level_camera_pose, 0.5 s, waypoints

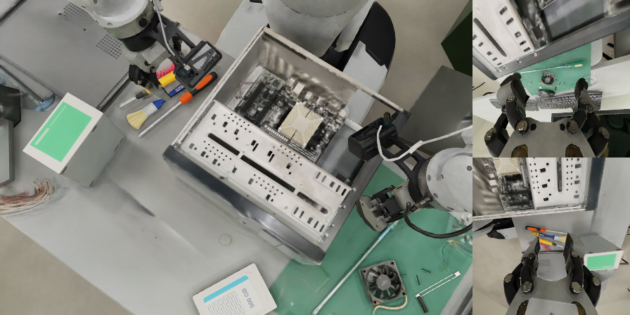R -112 626 297, 26 94 -22, -64 0 -77, 50. L 257 658 98, -13 99 2, 84 10 54, 94. Camera 862, 0 97 25, 100 0 0
R472656324526594478436500423050 L564665275487599502584510554094

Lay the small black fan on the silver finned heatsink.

L576685247493600501594506535095
